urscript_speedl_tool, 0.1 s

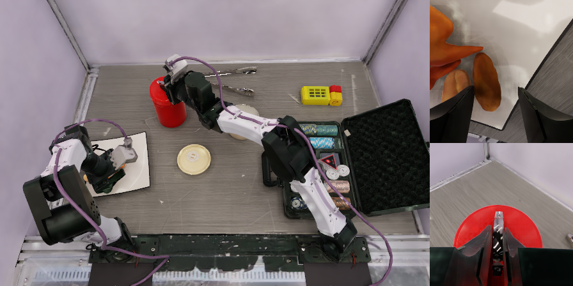R -187 758 663, -72 8 69, 69 0 72, 12. L -377 904 383, 21 97 12, 51 -1 -86, 50. Camera 943, -3 86 50, 100 3 0

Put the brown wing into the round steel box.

speedl(in_tool([-0.022, -0.002, 0.015, 0.01, -0.24, 0.02]), a=5) # right
rq_move(255) # right
speedl(in_tool([-0.002, 0.002, 0.009, -0.05, -0.01, -0.01]), a=5) # left
rq_move(108) # left
